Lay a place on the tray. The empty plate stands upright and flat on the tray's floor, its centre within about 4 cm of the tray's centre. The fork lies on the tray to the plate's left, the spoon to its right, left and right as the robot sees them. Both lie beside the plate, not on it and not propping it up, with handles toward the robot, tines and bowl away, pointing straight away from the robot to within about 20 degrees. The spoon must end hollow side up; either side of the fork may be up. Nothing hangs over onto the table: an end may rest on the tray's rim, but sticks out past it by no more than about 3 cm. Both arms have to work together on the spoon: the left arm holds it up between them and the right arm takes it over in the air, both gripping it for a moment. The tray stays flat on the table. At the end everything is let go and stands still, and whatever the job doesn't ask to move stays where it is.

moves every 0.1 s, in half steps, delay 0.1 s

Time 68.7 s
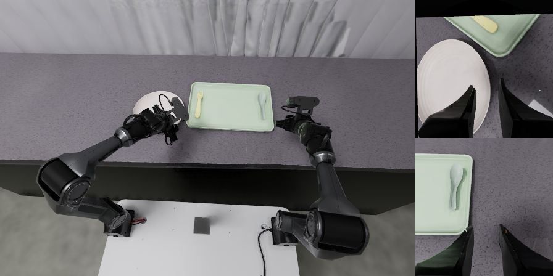C559 R578673374507571570600500491031 L466684378513582556552542426033

L500508500
hold
hold
hold
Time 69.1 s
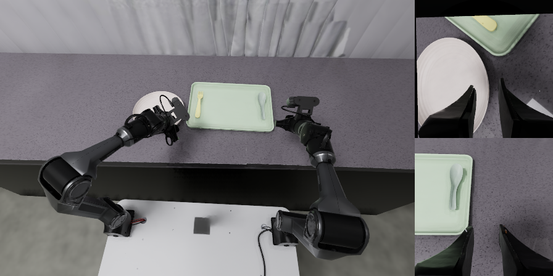C559 R578673374507571570600500491031 L466685378513582555553542426033

L499512504
L496524509
L494538516
L493544522
L492542525
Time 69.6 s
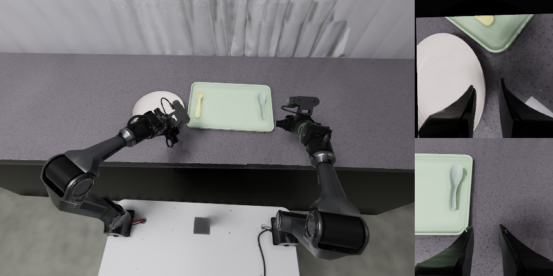C559 R578673374507571570600500491031 L464692379512584554552541425033

L492536525
L493524520
L496516518
L497506513
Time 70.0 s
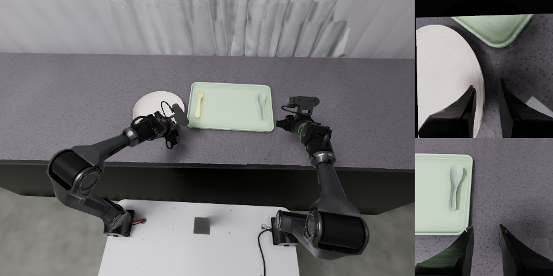C559 R578673374507571570600500491031 L463698381512583554552541425033

L501498510
L500494508
L500494508
L500494508503502497467
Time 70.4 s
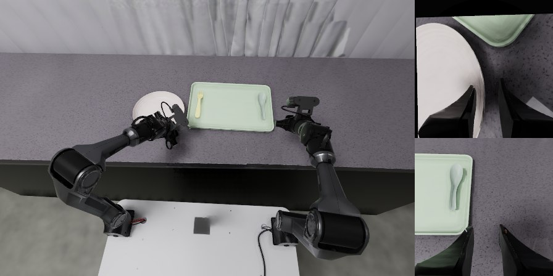C559 R578673374507571570600500491031 L463698381512583554552541425033

L500494506503502497467
L501494504503502497482
hold
hold
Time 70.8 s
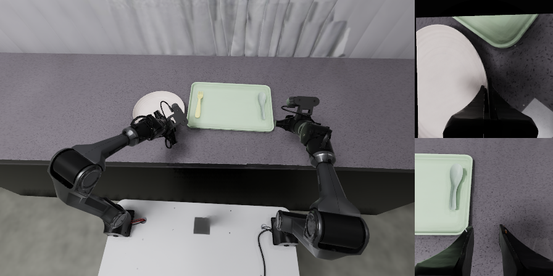C559 R578673374507571570600500491031 L463698382513582555551542425004

hold
hold
hold
hold
